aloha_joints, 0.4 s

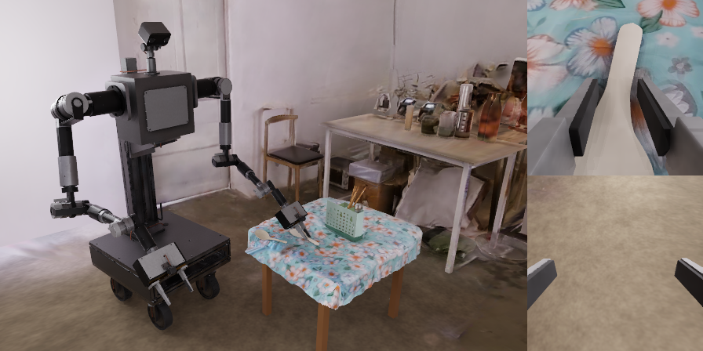R joints 109 -77 -87 -78 17 50 -7, 709 -421 123, 74 0 -67, 0 -100 0, 82. L joints -92 -94 112 -78 30 42 -40, 706 314 32, 72 3 -69, 6 -100 2, 25. Torso joints 416. Base. Camera 1642 -1097 945, -61 72 -34, 76 65 0
[-1.612, -1.646, 1.952, -1.367, 0.524, 0.730, -0.698, 0.31, 1.906, -1.350, -1.513, -1.356, 0.289, 0.876, -0.126, 1.00, 0.416, 0.000, 0.000, 0.000]

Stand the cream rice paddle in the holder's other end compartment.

[-1.611, -1.633, 1.965, -1.456, 0.471, 0.842, -0.645, 0.12, 1.906, -1.350, -1.513, -1.356, 0.289, 0.876, -0.126, 1.00, 0.416, 0.000, 0.000, -0.002]
